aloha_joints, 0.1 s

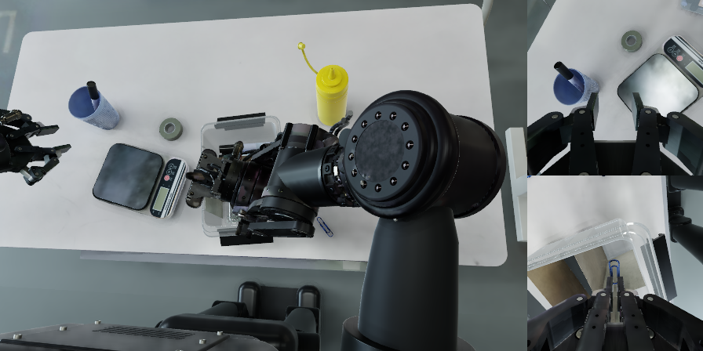R joints 100 -7 -33 97 -72 30 -10, 286 -50 136, 9 19 -98, -97 24 -5, 7. L joints -103 72 38 -109 113 -23 -12, 375 310 237, 47 -22 -86, -78 -55 -29, 38. Camera 161 -193 851, 24 17 -95, 7 -98 -16
[-1.795, 1.263, 0.662, -1.896, 1.973, -0.395, -0.204, 0.44, 1.743, -0.126, -0.579, 1.685, -1.250, 0.517, -0.173, 0.08]

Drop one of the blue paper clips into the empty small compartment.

[-1.795, 1.263, 0.662, -1.896, 1.973, -0.395, -0.204, 0.44, 1.733, -0.122, -0.583, 1.677, -1.254, 0.509, -0.179, 0.00]
